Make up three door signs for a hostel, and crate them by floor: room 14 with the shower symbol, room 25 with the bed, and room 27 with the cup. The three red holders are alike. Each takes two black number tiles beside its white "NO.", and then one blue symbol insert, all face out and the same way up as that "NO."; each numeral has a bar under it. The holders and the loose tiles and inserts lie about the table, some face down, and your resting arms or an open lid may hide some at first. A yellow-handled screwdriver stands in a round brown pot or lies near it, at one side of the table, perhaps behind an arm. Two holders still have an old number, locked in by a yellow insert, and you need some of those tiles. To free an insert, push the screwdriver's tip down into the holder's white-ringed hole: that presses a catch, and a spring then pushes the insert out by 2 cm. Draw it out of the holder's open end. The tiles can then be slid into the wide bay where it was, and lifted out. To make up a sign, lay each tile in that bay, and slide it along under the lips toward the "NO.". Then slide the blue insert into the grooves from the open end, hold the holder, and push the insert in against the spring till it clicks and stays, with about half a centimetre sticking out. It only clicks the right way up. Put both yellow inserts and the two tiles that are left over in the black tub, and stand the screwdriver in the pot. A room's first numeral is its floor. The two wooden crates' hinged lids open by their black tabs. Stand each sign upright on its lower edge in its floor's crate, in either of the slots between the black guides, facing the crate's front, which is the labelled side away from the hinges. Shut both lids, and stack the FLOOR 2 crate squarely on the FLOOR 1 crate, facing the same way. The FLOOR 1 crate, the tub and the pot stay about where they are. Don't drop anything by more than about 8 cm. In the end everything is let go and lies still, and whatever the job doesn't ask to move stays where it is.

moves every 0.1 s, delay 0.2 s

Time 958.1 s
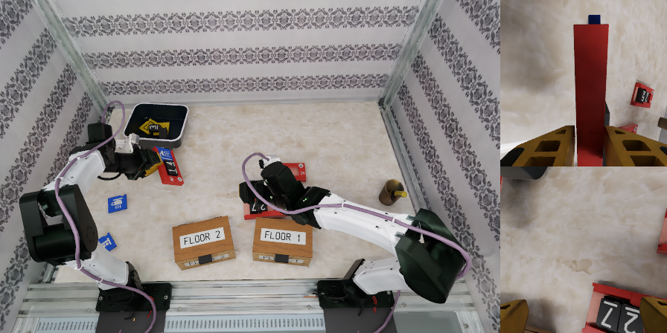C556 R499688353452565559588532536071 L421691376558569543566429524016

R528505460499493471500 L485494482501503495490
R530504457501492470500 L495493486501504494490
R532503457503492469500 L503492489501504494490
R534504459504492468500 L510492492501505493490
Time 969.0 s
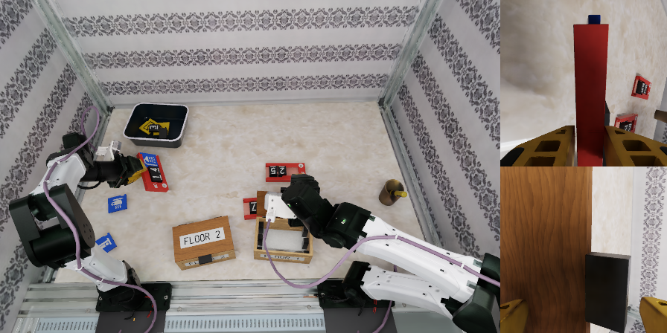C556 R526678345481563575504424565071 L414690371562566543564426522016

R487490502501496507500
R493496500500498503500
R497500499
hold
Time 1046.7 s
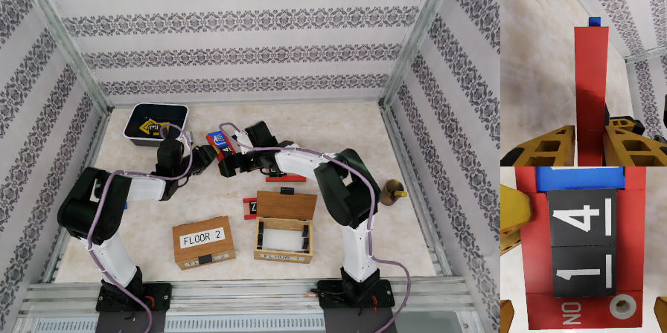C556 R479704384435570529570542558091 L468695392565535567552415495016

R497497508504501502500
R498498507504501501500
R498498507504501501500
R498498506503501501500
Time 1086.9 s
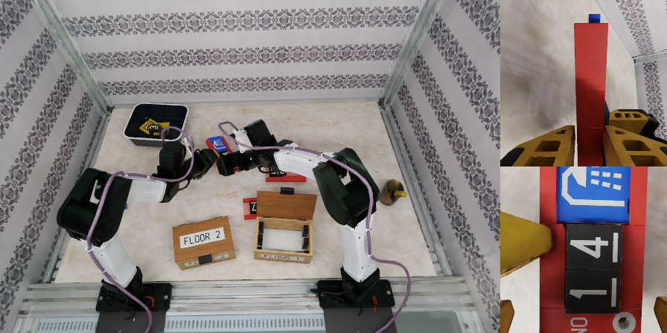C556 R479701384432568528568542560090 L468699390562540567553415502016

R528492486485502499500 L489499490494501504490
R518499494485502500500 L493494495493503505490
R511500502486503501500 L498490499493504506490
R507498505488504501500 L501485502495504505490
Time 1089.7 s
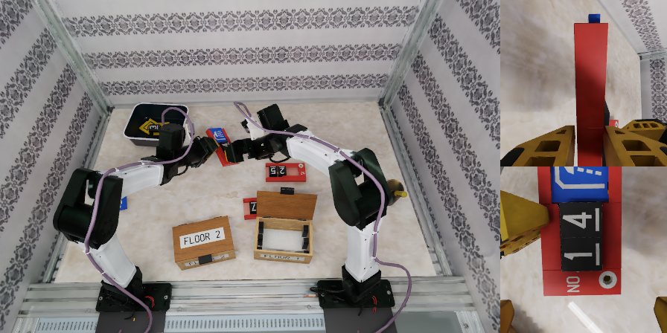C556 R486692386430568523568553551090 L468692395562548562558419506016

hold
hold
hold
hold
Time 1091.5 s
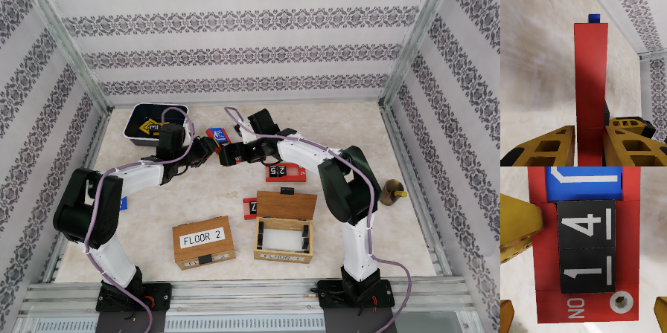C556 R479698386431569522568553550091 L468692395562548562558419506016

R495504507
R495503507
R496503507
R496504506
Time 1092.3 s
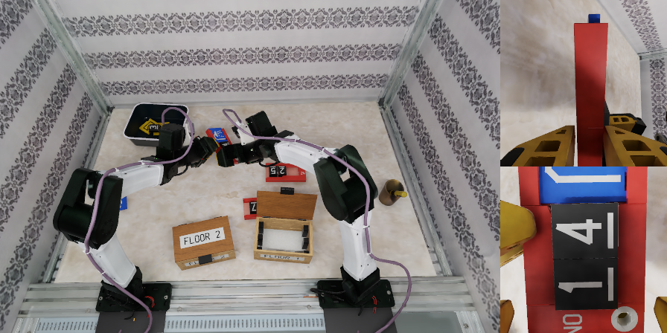C556 R478699388430568523568553551091 L468692395562548562558419506016

hold
hold
hold
R500501499499500499469
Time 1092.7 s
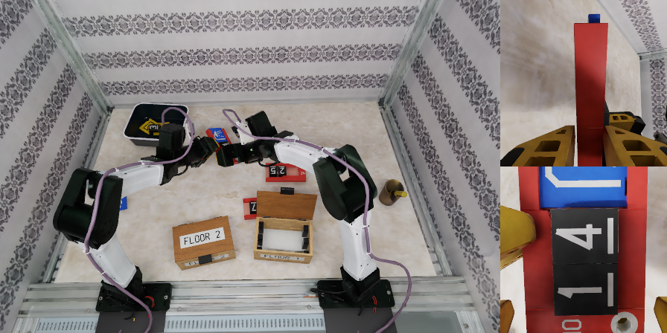C556 R478699388430567524568553551091 L468692395562548562558419506016

R500501499499500499469
R500501499499500499484
R500500498499499500490
R500500498499499500490
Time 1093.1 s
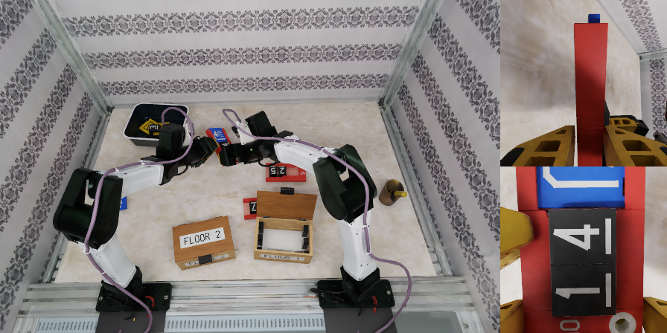C556 R478699388430567524568552551070 L468692395562548562558419506016

R500501498499499500490
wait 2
L500500500501500500522
L500500500501500500522
L500500500500500500517
R499495500 L499505497
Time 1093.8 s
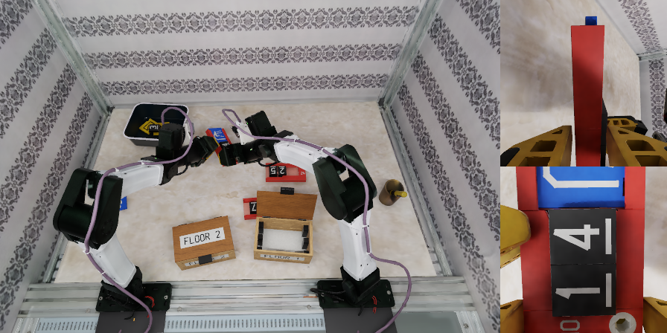C556 R478701388431569523569553550070 L468691396562546563557418504036

R499495500 L499505497
R499495500 L499505497
R499495500 L493503491497500502500
R499495500 L486502484495501502500
R499495500 L480497476495501502500
R499496501 L475493470496501502500
R499496501 L476495468496502502500
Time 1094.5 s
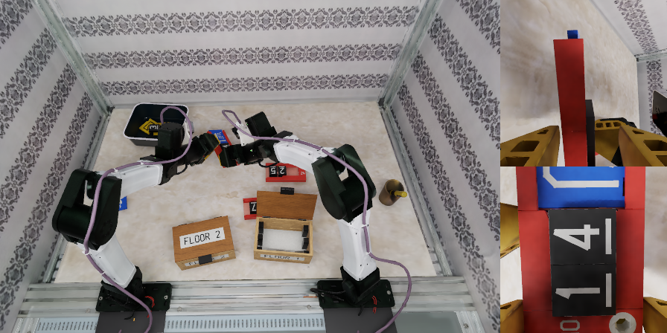C556 R478701388431569522568553550070 L466689395562547563557418505037

R499496501 L483505471494502503500
R500496501 L486512477494502503507
R500496501 L487515480494501503507
R500496501 L485514483495500503500
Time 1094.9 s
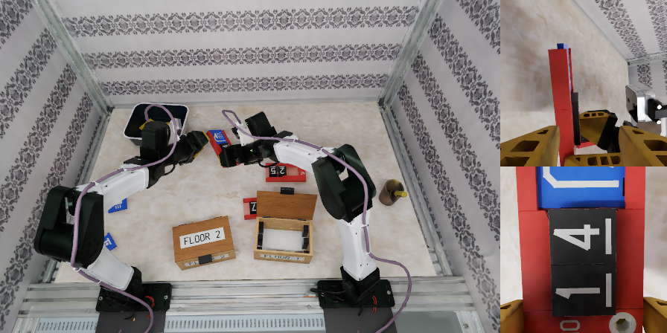C556 R478701387430568522568553551070 L461681391562544565556417503040

R500496501 L489513485495500503500
R500496501 L495514487495502503500
R500496501 L500519489495502503500
R500497501 L503520491495503503500
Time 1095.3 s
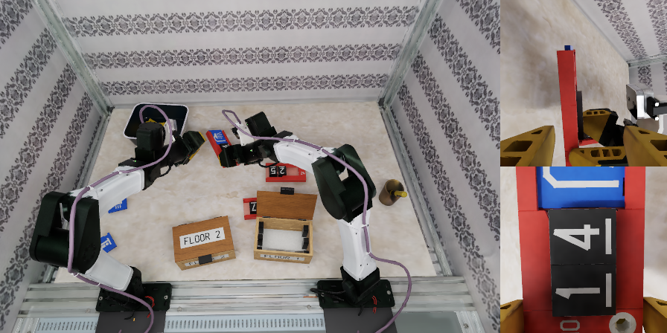C556 R478700387430568522568553551070 L458680390561544566556417504043

R500496501 L505521492495503503500
R500497501 L505523495495502503500
R500497501 L505522495495502503500
R500497501 L505521495495502503500
R500497501 L503517495496502502500
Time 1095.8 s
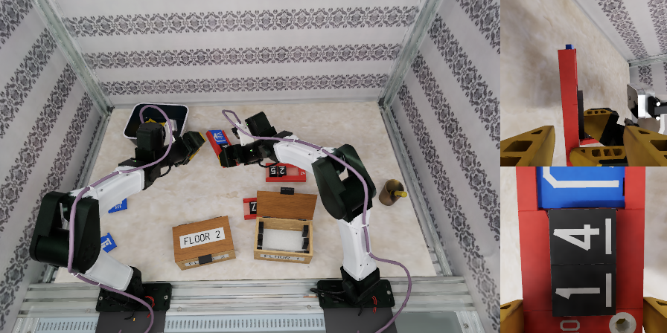C556 R478700387430568522568553551070 L459682390561545565556417505043

R500497501 L502516495497501502500
R500497501 L502516495497501502500
R500497501 L502516496497501502500
R500497501 L501516495497501502500
R500497501 L500513496497501502500
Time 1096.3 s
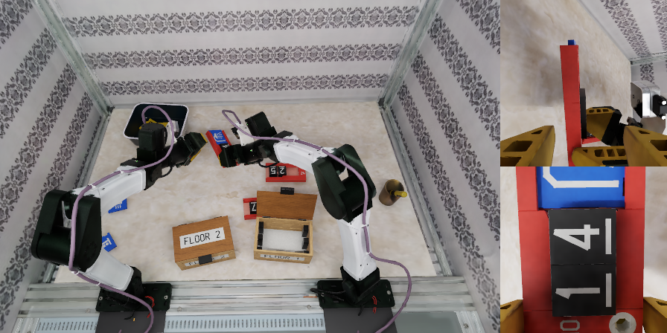C556 R478700387430568522568553551070 L459682390561546565556418505043

R500497501 L499510496
R500497501 L500506497
R500497501 L500504498
R500497501 L500503498
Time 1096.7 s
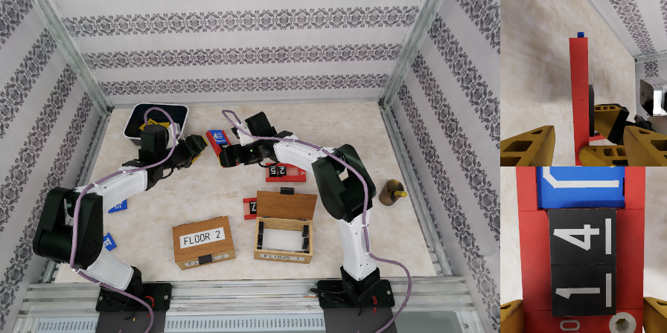C556 R478700387430568522568553551070 L459685389561547563557418506043

R499497501
R499498500
R500498501 L504504504
R500498501 L509507509499499499500
L513510512
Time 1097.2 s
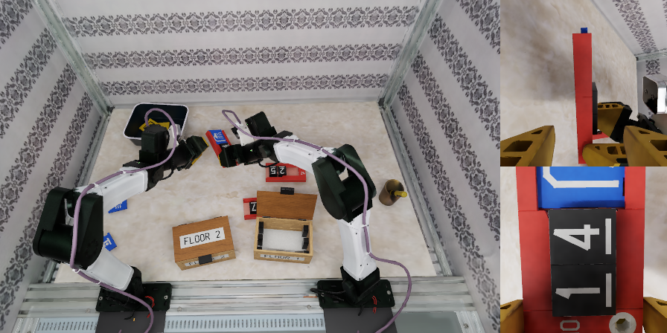C556 R478700387430568522568553551070 L460686389561548563558419506043

L513505515500498498500
L511496517502497498500
L509490518503497497500
L507485518504497497500
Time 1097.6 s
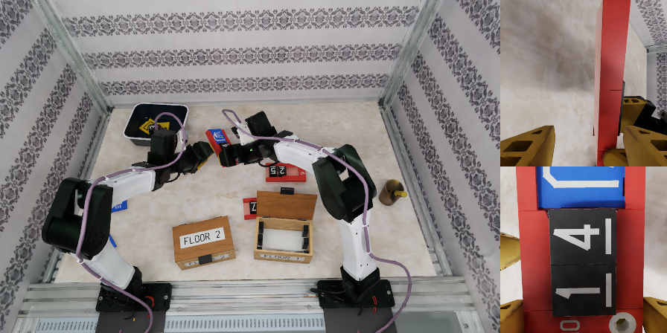C556 R478700388430568522568553551070 L464695388562553558560420510043

L506484518505497497500
L506485517504497497500
L507487517504497497500
L508488517503497497500
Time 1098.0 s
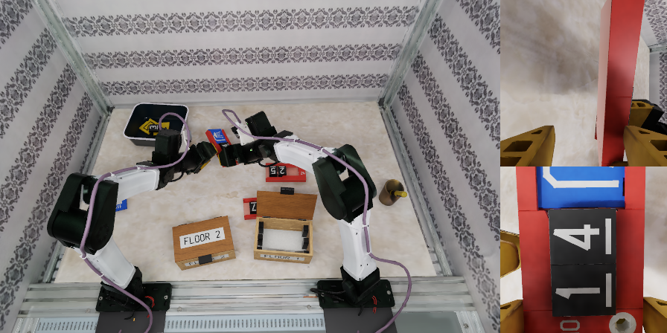C556 R478700388430568523568553551070 L465696390562553558560420509043

L507489517503497497500
R497500497 L505489515503497497500
R496500496 L504488513503497498500
R495500495 L503488512503497498500
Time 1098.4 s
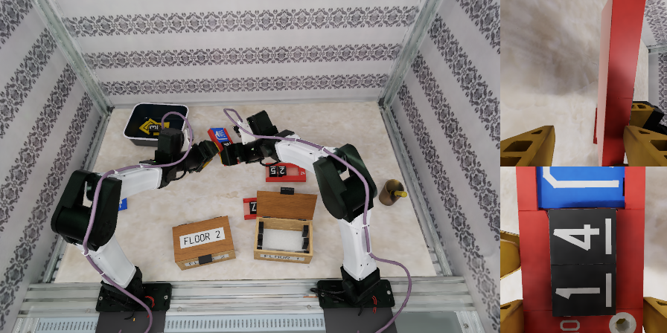C556 R479700389431568524569552550070 L467696391562552558559420509043

R495500495 L503488512503497498500
R495500495 L503488512503497498500
R495499495 L503488512502497498500
R495499495 L502488511503497498500
R495499494 L502489508502498498500
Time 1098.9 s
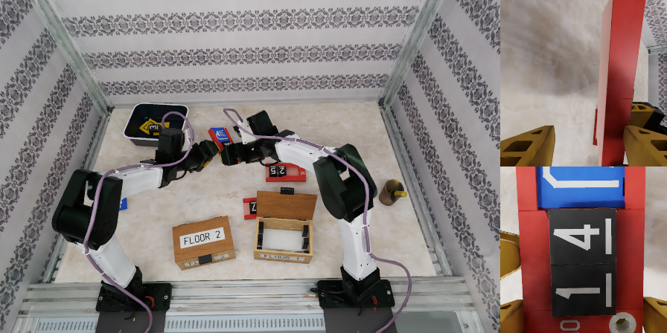C556 R479700389432569525570551550070 L467696392562552559559420509043

R496499495 L501494503
R504501504 L499498500
R512502512501505498490 L498501499
R511502512501505497490 L498501499
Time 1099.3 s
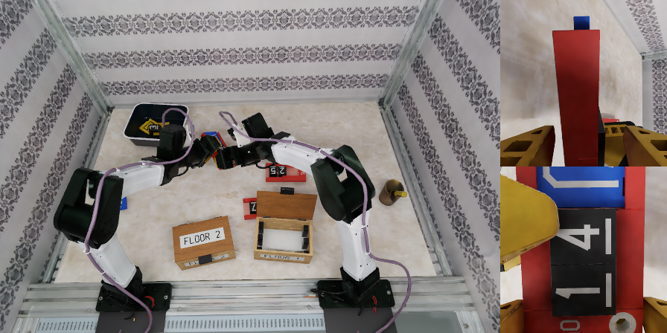C556 R474699384428567518564555553070 L468693395562550561557419508043

R511503511501505497490 L498500499
R508502509501504497490 L498501499
R505502506501503498490 L498501499
R502502503
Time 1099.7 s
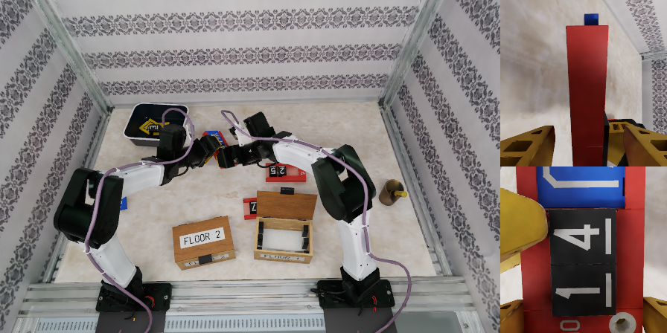C556 R477699386429567521566554552070 L468693395562550561557419508043

R501501501
hold
hold
hold
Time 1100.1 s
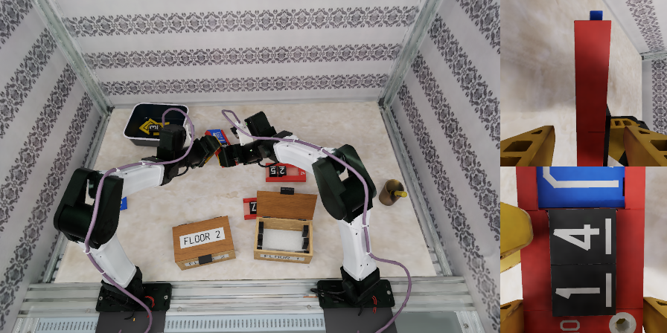C556 R477700387430568522567553551070 L468693395562550561557419508043

hold
L497499500
L495498501
L492497502
L493497502
L495497500
L499496499
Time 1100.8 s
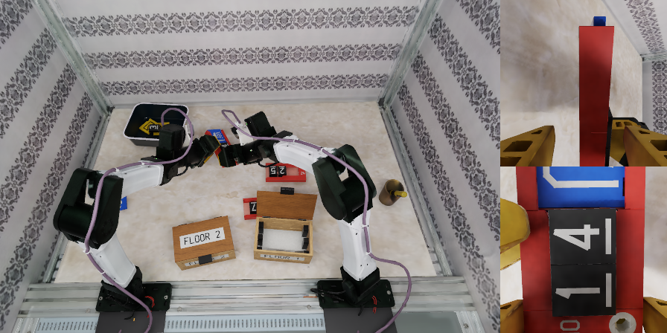C556 R477700387430568522568553551070 L466693395561550562557419510043

L500496499
L500496499
L500496499
L500495499
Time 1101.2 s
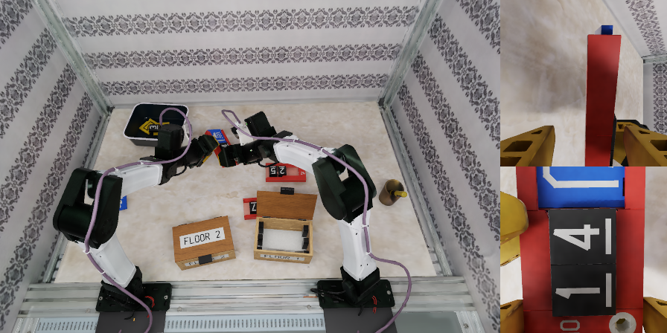C556 R477700387430568522568553551070 L466694395560550562557419510043

L501494500
L501494500
L501495500
L501496500
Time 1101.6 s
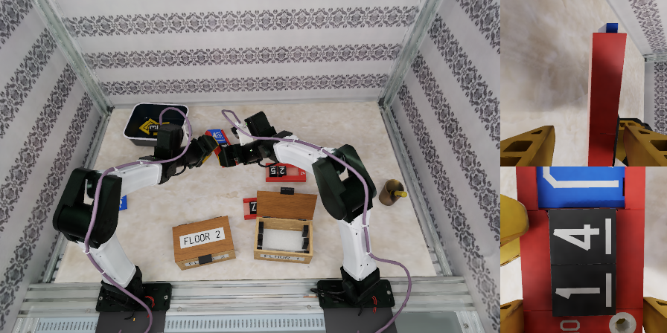C556 R477700387430568522568553551070 L466693395561551561558419510043

L500497500
L500497500
L500497500
L500497500
hold
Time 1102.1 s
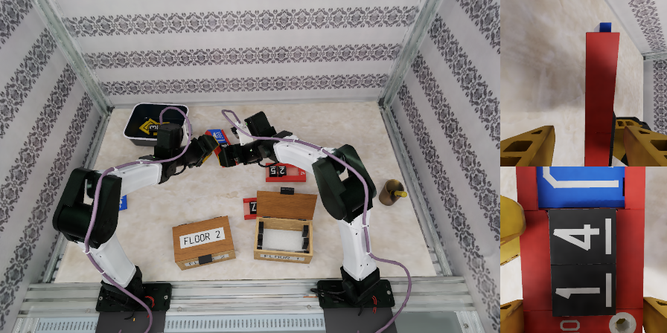C556 R477700387430568522568553551070 L466693395562551560558419509043

hold
hold
hold
L500501500500499500464
L500501500500499500464
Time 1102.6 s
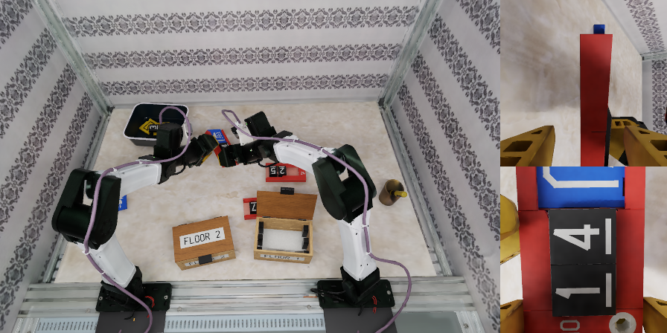C556 R477700387430568522568553551070 L466692395562550561558419509043

L500500500500499500482
L499502500500499501493
L499502500500499501493
L499502500500499501493
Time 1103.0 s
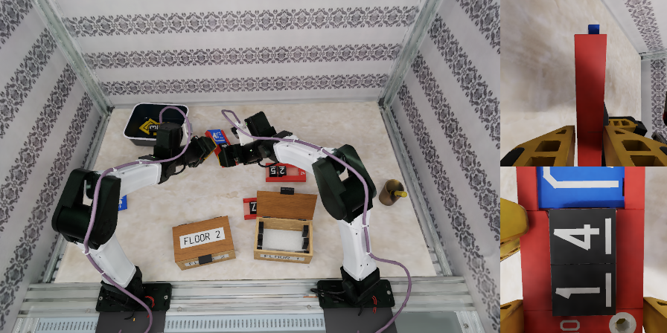C556 R477700387430568522568553551070 L466692395562550561557418508016

hold
hold
R500500500500500500522
R500500500500500500522
R500501500500500500515
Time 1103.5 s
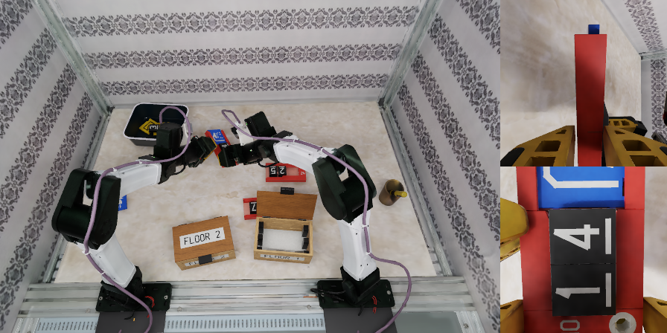C556 R477700387430568522568553551073 L466692395562550561557419508016

R501504499
R501506498 L501498501
R502506498 L501498501
R509503494497500498500 L501498501
